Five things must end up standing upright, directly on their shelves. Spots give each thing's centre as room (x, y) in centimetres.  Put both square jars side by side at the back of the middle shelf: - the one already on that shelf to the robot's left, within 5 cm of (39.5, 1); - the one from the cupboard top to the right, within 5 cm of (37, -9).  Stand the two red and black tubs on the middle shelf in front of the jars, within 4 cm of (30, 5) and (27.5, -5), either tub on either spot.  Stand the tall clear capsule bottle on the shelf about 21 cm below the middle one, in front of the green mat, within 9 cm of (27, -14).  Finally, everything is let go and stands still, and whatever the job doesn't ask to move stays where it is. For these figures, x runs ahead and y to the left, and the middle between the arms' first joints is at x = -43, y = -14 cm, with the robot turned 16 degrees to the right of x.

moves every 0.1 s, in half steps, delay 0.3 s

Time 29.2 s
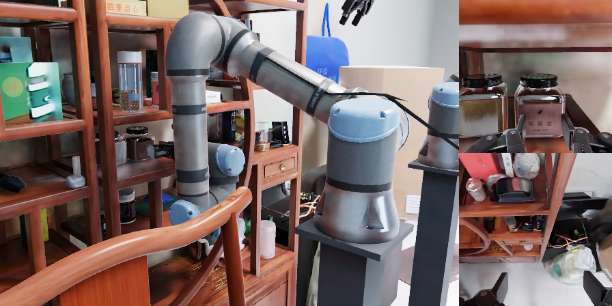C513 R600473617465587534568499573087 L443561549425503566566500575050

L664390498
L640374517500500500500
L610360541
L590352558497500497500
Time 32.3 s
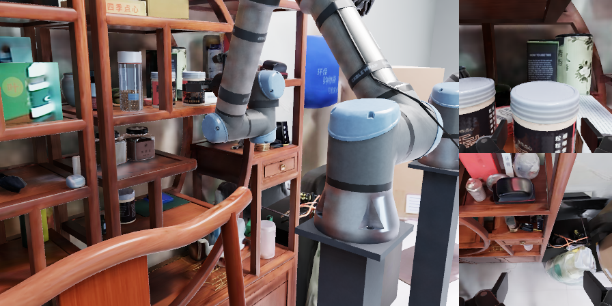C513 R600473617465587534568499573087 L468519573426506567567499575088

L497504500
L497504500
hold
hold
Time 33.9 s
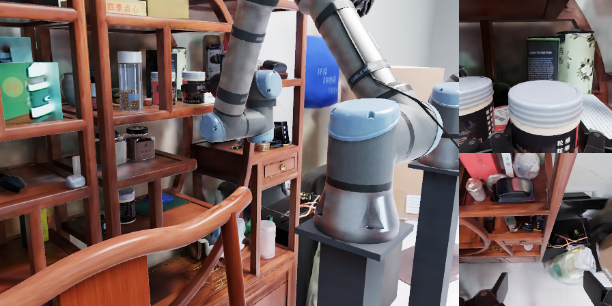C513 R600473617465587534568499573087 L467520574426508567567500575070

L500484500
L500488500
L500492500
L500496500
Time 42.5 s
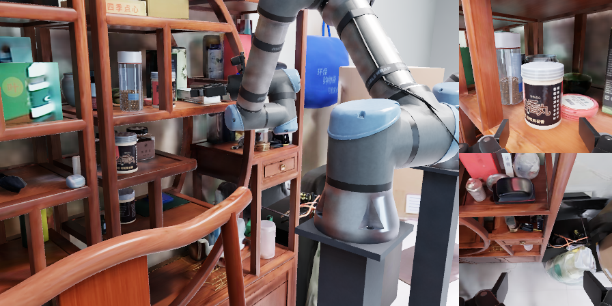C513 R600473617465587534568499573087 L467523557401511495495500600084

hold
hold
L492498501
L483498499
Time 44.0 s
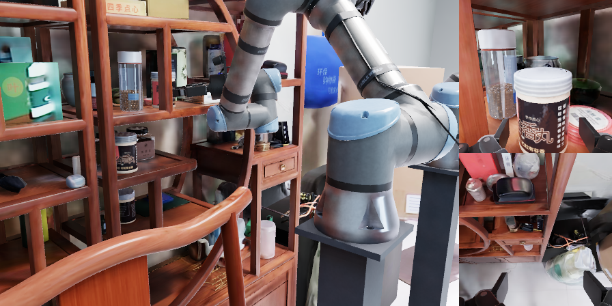C513 R600473617465587534568499573087 L452523556401511495495500600084

L477502499
L487500500
L493500499
L496500499
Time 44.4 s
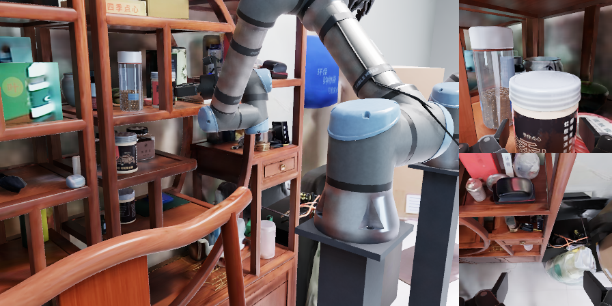C513 R600473617465587534568499573087 L446523556401511495495500600084

hold
hold
L498500499500502500460
L498500499500502500460
L498500499500502500460
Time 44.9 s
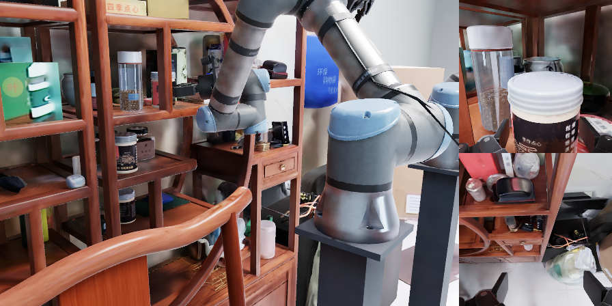C513 R600473617465587534568499573087 L445523556401511495495500600084

hold
L500494500500500500460
L500488500500500500460
L500484500500500500460
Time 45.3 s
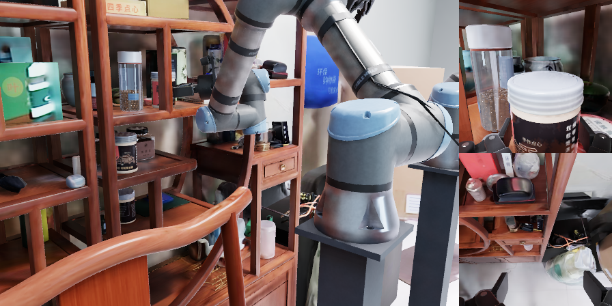C513 R600473617465587534568499573087 L445523556401511496496500600074

L501480498500500500460
L501482498
L501486498
L501490498
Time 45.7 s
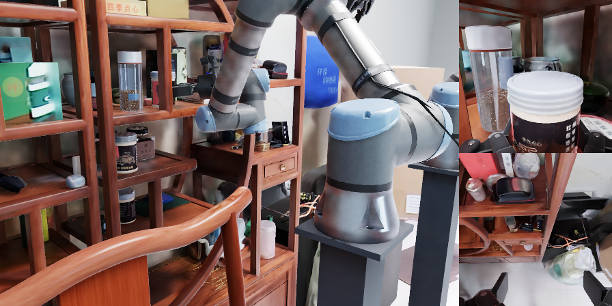C513 R600473617465587534568499573087 L445522556401511496496500600070

L500494500
L500496500
hold
hold
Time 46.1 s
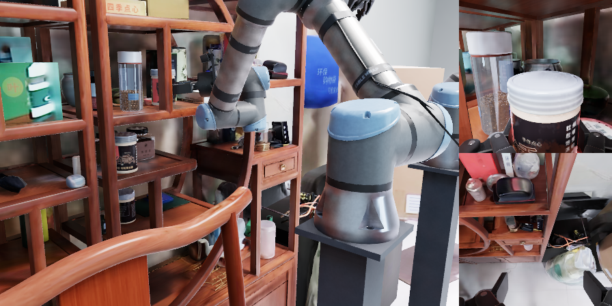C513 R600473617465587534568499573087 L445521556401511496496500600070

hold
L507496498
L513494498
L529486493
L543480492
L572468483500502500490
L597458475500504500490
L617462450500512500490
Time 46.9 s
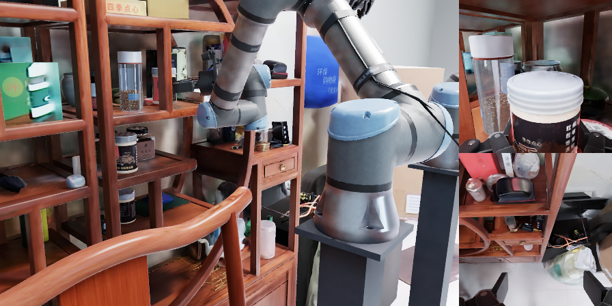C513 R600473617465587534568499573087 L446520556401511496496500600070

L629470429500520500490
L623490402500528500490
L613508386500534500490
L590536388500534500490
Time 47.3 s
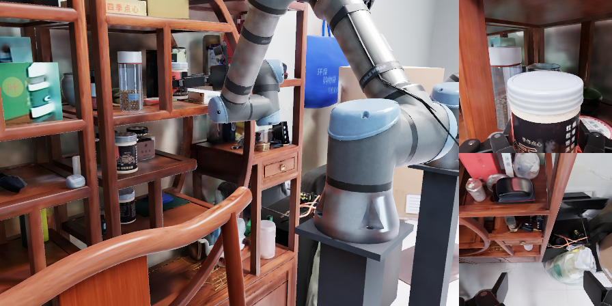C513 R600473617465587534568499573087 L456515553401511498498500600070

L572558393499534502490
L545598410499534502490
L525630424499534502490
L505664439500534500490
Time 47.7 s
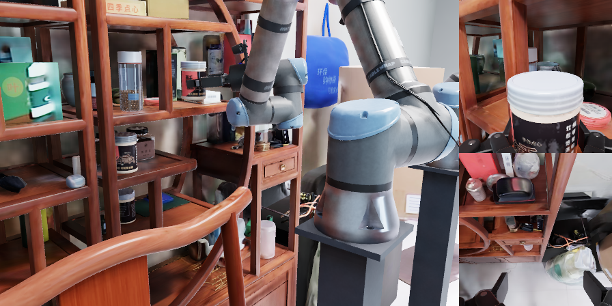C513 R600473617465587534568499573087 L470516540401511511511500599070

L489684448500534500490
L476682461500532500490
L465674470500532500490
L451642487500528500490
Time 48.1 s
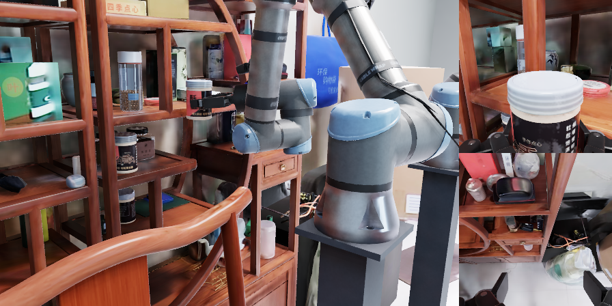C513 R600473617465587534568499573087 L473528532403511523523500597070

L441614502500524500490
L424576522500520500490
L409548538500518500490
L396526554500514500490
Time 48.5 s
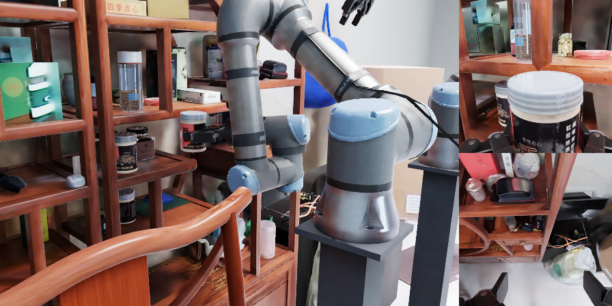C513 R600473617465587534568499573087 L469551527408511537537500593070

L386514563498512499490
L384506569498510499490
L382498573500510500490
L399498566500508500490
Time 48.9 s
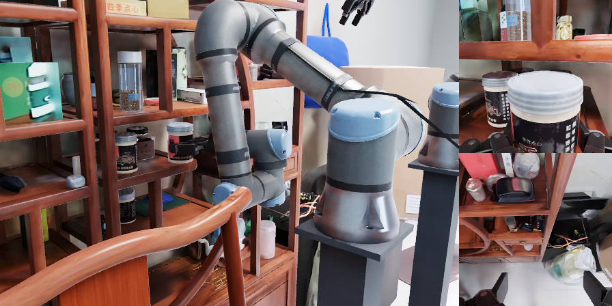C513 R600473617465587534568499573087 L459558531411511544544500590070

L414500561500506500490
L440508549
L459516542
L478524529
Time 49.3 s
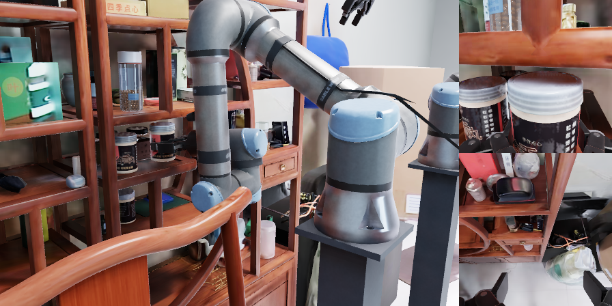C513 R600473617465587534568499573087 L447558539412511547547500588070

L490532521500502500490
L497532510
L500530506
L500522503
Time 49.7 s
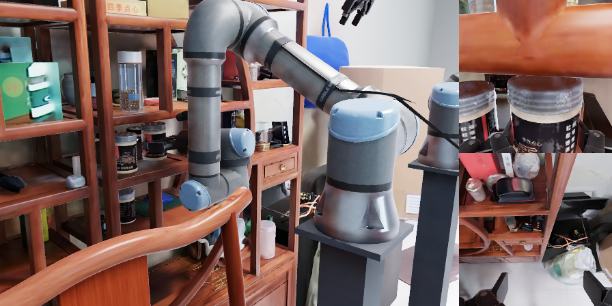C513 R600473617465587534568499573087 L439559545413511548549500587070

L502514501
L502510501
L500506500
L500504500
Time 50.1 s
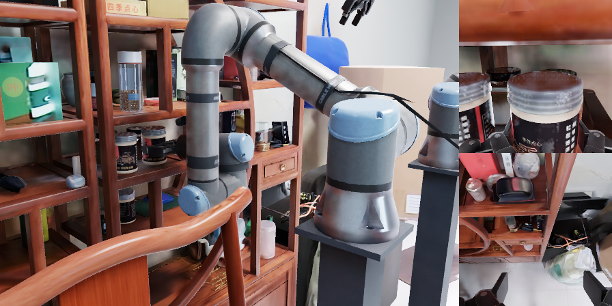C513 R600473617465587534568499573087 L439563546413511549549500587070

hold
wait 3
L500502500500500500514
L500502500500500500514
L502500501500500500514
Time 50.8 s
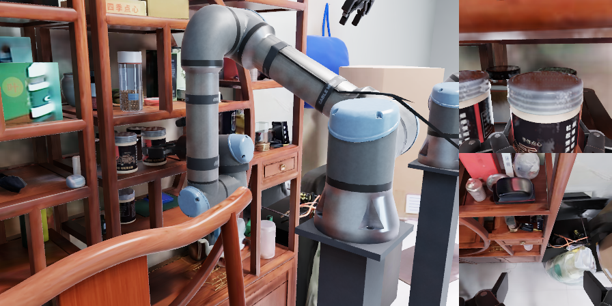C513 R600473617465587534568499573087 L439563546414511549549500587070

L502500501500500500514
L500500500500500500514
hold
hold
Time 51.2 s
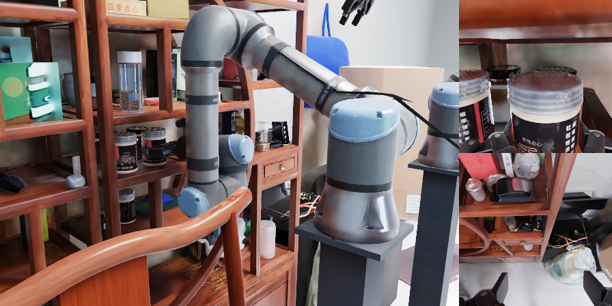C513 R600473617465587534568499573087 L439563546414511549549500587070

hold
L510500495
L519500490
L538502480
L553502472
L562494464498502496489
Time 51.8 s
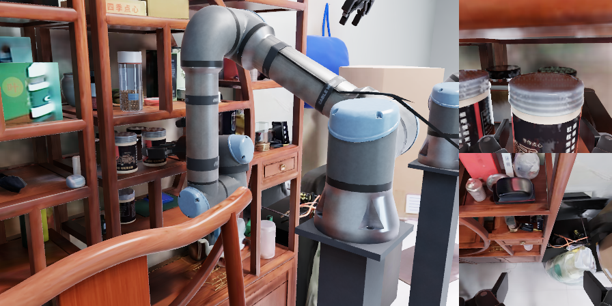C513 R600473617465587534568499573087 L439563546414511549549500587084

L566484459493504489489
L564462449487508478489
L561442444480510468490
L557426433474516460493
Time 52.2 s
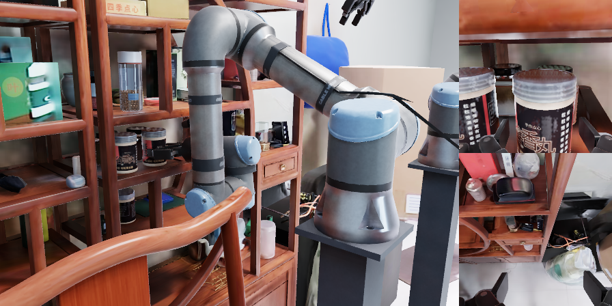C513 R600473617465587534568499573087 L445564543414511549550500587084

L556414422469520456500
L551410415476526466500
L545408410484532476500
L530398415497538492500
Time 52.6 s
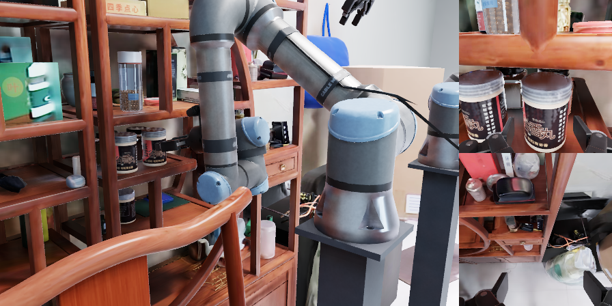C513 R600473617465587534568499573087 L451559538417522551552500585073

L514388422506542505500
L492380435515546516500
L476376445522548521500
L457388464526550522500
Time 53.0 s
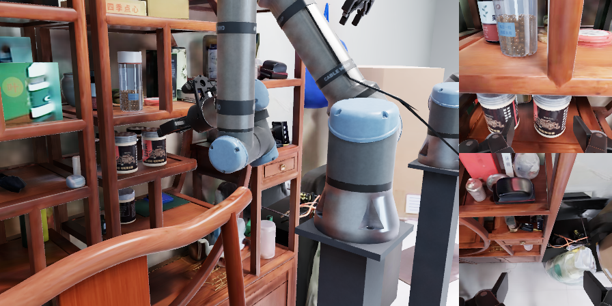C513 R600473617465587534568499573087 L456546526428538559563500577073

L443400478529552522500
L434424497526548519500
L433444511523542517500
L442466516518532513500
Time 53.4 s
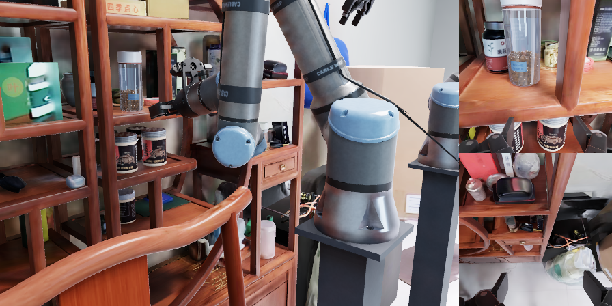C513 R600473617465587534568499573087 L454534520438530572576500565073

L453480518513524509500
L470488514509516505500
L481494510506510502500
L490496505
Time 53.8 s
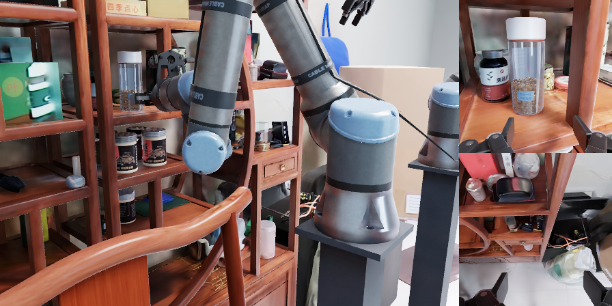C513 R600473617465587534568499573087 L445525521452516586588500548073

L495498503
hold
hold
hold
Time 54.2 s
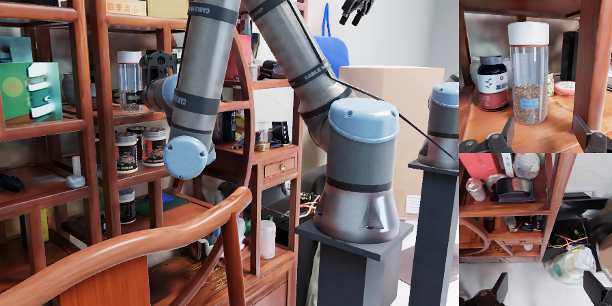C513 R600473617465587534568499573087 L443524522457513589590500544073

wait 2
L496500507
L491500516
L476500535
L460502550500504500500
L453502555500506500500
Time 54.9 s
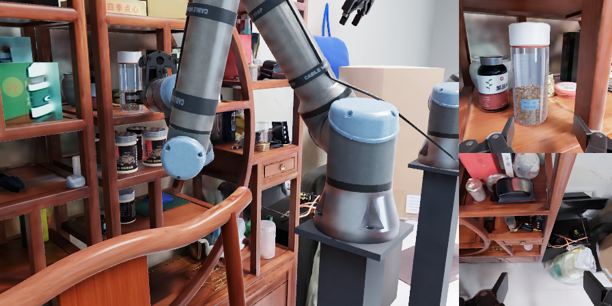C513 R600473617465587534568499573087 L442524522457512590590500543073

L449502557500510500500
L452500554500510500500
L456500549500510500500
L458500546500510500500
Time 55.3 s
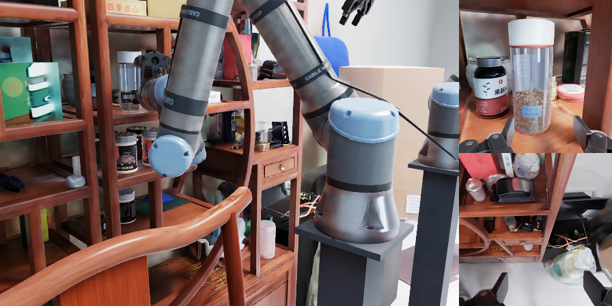C513 R600473617465587534568499573087 L439524526458512590591500542073

L461500543500508500500
L464500543500508500500
L464500543
L469500539
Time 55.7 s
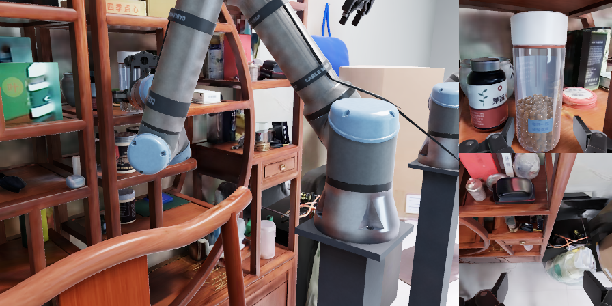C513 R600473617465587534568499573087 L433524533462512592592500539073

L473502535
L482502524
L489502517
L494502508
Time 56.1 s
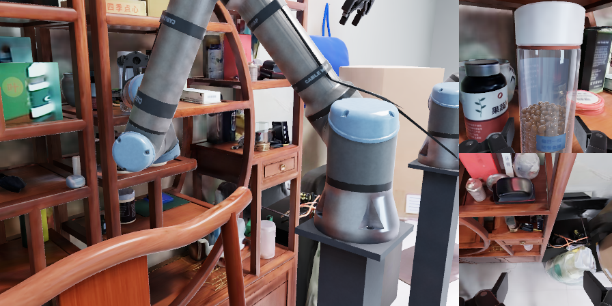C513 R600473617465587534568499573087 L429524538465512593593500536073

L496500505
hold
hold
hold
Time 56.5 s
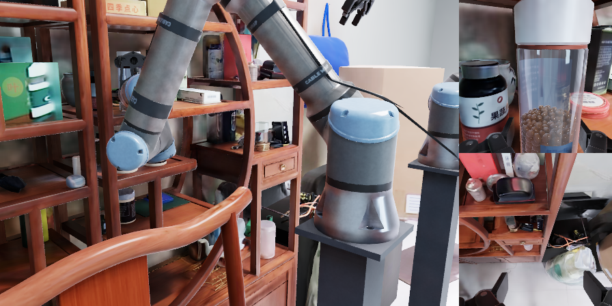C513 R600473617465587534568499573087 L427524541465512593594500535073

hold
L500500500500500500460
L500500500500500500460
L500500500500500500460
hold
L500494500500500500460
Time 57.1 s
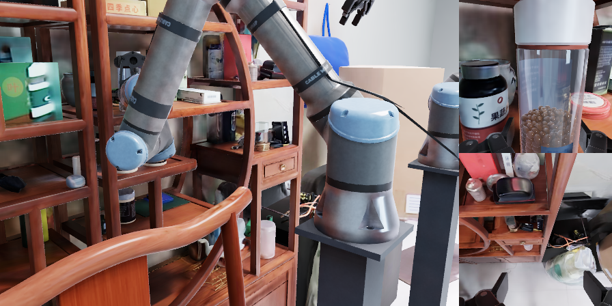C513 R600473617465587534568499573087 L426524541465512593594500535073

L500490500500500500460
L500486500500500500460
L500480500500500500460
L501484498
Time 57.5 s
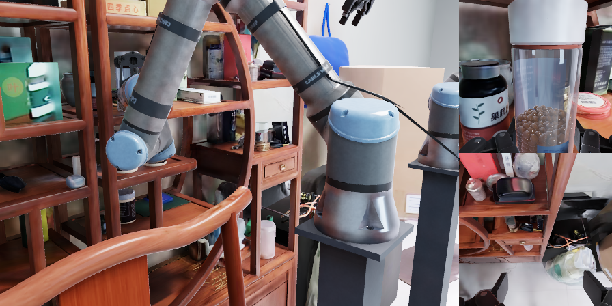C513 R600473617465587534568499573087 L426524541465512593594500535063

L501488498
L503492500
L503494500
L503496500
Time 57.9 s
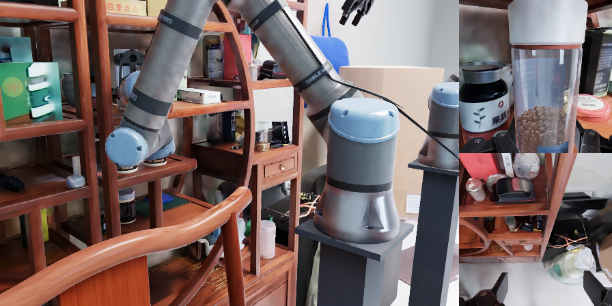C513 R600473617465587534568499573087 L426522541465512593594500535063

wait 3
L508494494
L514490486500504500490
L529482472
L542476460
L550476448500494500490
L555478442500486500490
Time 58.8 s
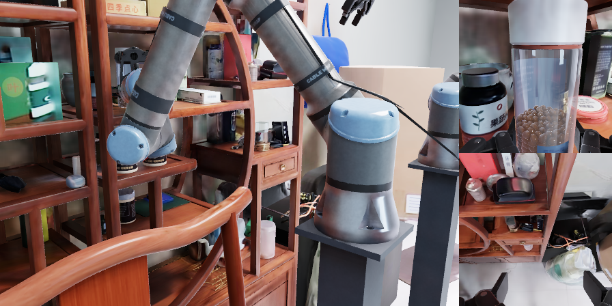C513 R600473617465587534568499573087 L427521540465512593594500535063

L555482426500476500490
L554486415500466500490
L562490406500460500490
L570492399500456500490
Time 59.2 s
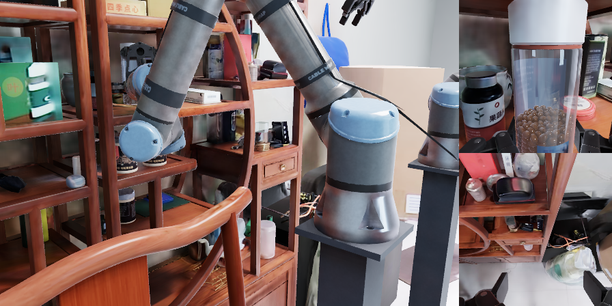C513 R600473617465587534568499573087 L433518535464512593593500536063

L583498415499452502490
L595502434499450502490
L601512462500450500490
L602520485500450500490
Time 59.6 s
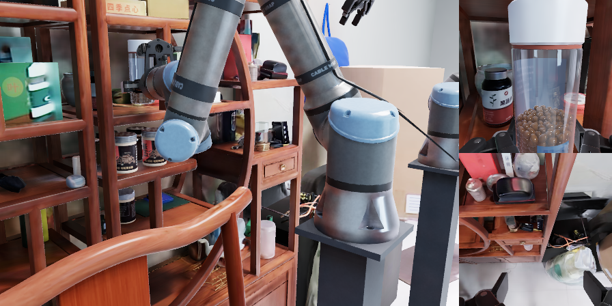C513 R600473617465587534568499573087 L440517524450512586587499550063

L597528506500452500490
L590536521500454500490
L584548534500458500490
L579558543500460500490
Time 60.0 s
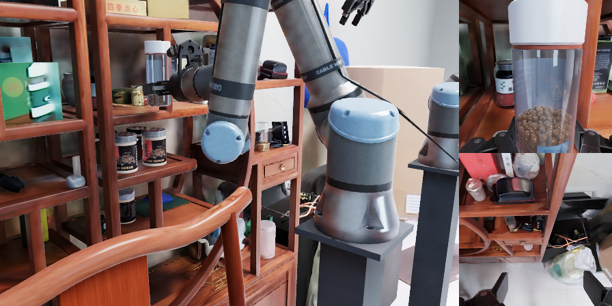C513 R600473617465587534568499573087 L450518519435513575576500565063

L578576553502464501490
L579592562502466501490
L582618570502474501490
L586640578500478500490
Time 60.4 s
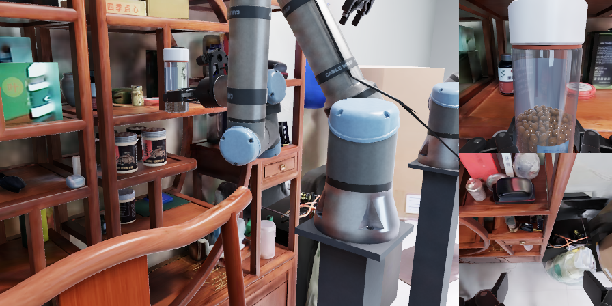C513 R600473617465587534568499573087 L462524523421513560561500579063

L589660584500486500490
L591676588500490500490
L587684592500494500490
L584690595
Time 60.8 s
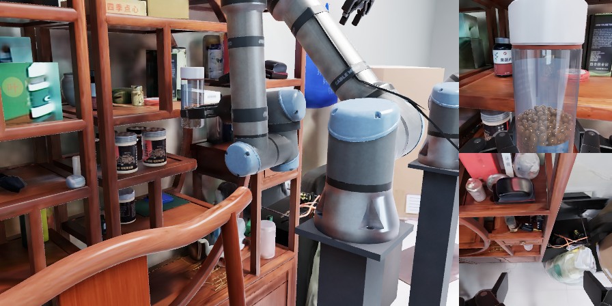C513 R600473617465587534568499573087 L471536531415513550551500586063

L569686604
L556682610
L529672620
L506666626500504500490
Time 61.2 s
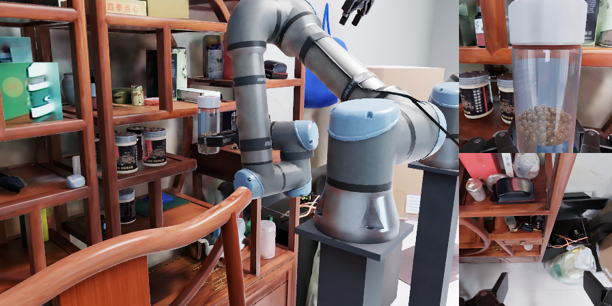C513 R600473617465587534568499573087 L481558542413513548548500588063

L471660630500506500490
L444654631500510500490
L415648625500512500490
L395644618500516500490
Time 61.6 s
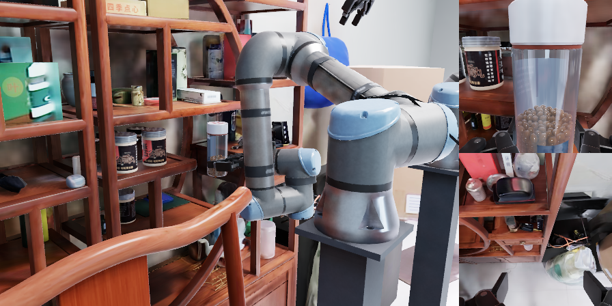C513 R600473617465587534568499573087 L485578556413512548548500588063

L387636590500516500490
L386630563500514500490
L401612534500512500490
L416598512500510500490
